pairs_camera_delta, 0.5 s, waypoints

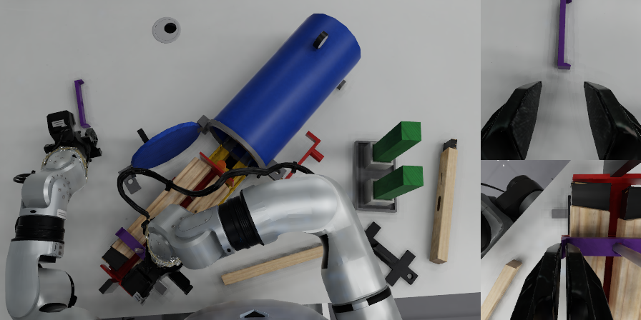R -126 175 702, -25 48 84, -75 -65 14, 3. L -299 -47 823, -16 -42 89, 97 -23 6, 36. Camera 839, 0 -23 -97

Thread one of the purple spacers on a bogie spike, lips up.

R: position x=+1 y=+1 z=+1 grip=+10 | L: position x=+0 y=+0 z=+0 rotation rx=-0.1 ry=+0.0 rz=+0.0 grip=-1
